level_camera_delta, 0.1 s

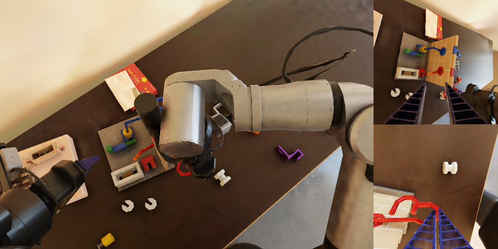R 20 669 136, 13 99 -5, 66 -13 -74, 7. L -199 558 123, 26 70 67, 62 -65 44, 36. Camera 810, 0 94 35, 100 0 0

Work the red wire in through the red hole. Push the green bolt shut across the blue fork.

R508502513498484502493 L500500500500500500501
